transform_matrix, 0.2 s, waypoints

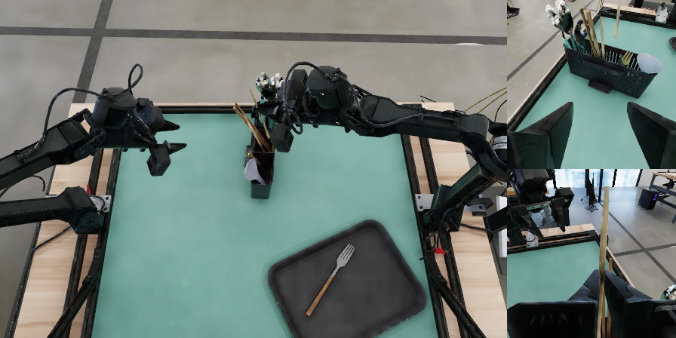R 192 4 286, 32 87 -38, 95 -32 5, 4. L 156 206 221, 30 -75 -58, -93 -38 1, 50. Camera -298 21 1016, 42 0 -91, 0 -100 -1
right matrix: 0.075 0.945 0.317 0.192 0.378 -0.321 0.868 0.004 0.923 0.054 -0.381 0.286; gripper: 0.004
left matrix: 0.225 -0.926 0.304 0.156 -0.538 -0.378 -0.753 0.206 0.812 0.006 -0.583 0.221; gripper: 0.050

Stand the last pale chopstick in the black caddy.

right matrix: 0.072 0.945 0.318 0.194 0.376 -0.321 0.869 0.011 0.924 0.057 -0.379 0.274; gripper: 0.000
left matrix: 0.226 -0.925 0.304 0.156 -0.539 -0.379 -0.752 0.206 0.811 0.006 -0.585 0.221
